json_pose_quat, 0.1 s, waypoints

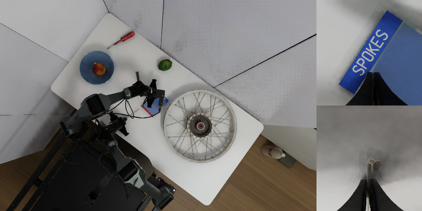R 189 120 16, 45 -6 -89, 30 95 8, 2. L 420 50 30, 17 -32 -93, -90 -43 -1, 0. Camera 319 -30 1371, 4 3 -100, 60 -80 0
{"right": {"position": [0.189, 0.120, 0.016], "rotation": [0.233, 0.158, 0.960, 0.005], "gripper": 0.002}, "left": {"position": [0.420, 0.050, 0.030], "rotation": [0.092, 0.832, -0.524, 0.159], "gripper": 0.000}}

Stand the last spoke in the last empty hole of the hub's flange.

{"right": {"position": [0.185, 0.122, 0.018], "rotation": [0.232, 0.156, 0.960, 0.011], "gripper": 0.000}, "left": {"position": [0.412, 0.054, 0.016], "rotation": [0.091, 0.835, -0.526, 0.133]}}
